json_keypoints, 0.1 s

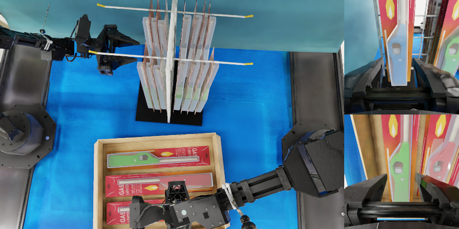R -192 -43 80, -1 -2 -100, 99 12 -1, 50. L 263 120 152, -1 -100 1, -100 1 1, 49. Camera -141 -16 916, 27 1 -96, 6 -100 1
{"right": {"points": [-190.9, -40.7, 199.5, -226.1, -46.7, 79.8, -157.0, -38.4, 79.3]}, "left": {"points": [264.4, 239.6, 150.8, 228.2, 120.1, 152.1, 297.6, 119.2, 151.5]}}

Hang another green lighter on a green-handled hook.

{"right": {"points": [-191.2, -43.1, 181.9, -226.8, -48.9, 62.2, -157.2, -40.7, 61.6]}, "left": {"points": [264.4, 239.6, 150.7, 228.0, 120.0, 152.1, 297.8, 119.1, 151.4]}}
